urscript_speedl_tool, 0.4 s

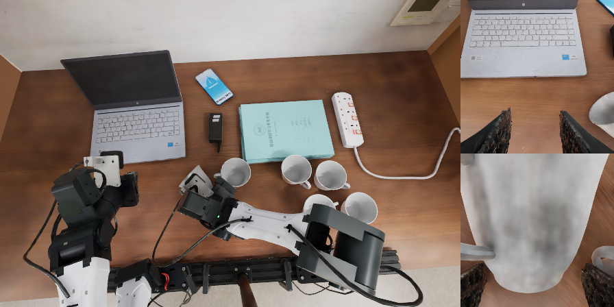R -65 761 159, -19 84 50, 65 -28 71, 83. L -273 616 174, -4 71 70, 100 -1 7, 42. Camera 789, -1 93 36, 100 1 0

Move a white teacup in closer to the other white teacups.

speedl(in_tool([0.005, 0.031, -0.158, 0.00, -0.01, -0.01]), a=5) # right
rq_move(20) # right
speedl(in_tool([0.000, 0.000, 0.000, 0.00, 0.00, 0.00]), a=5) # left
rq_move(136) # left
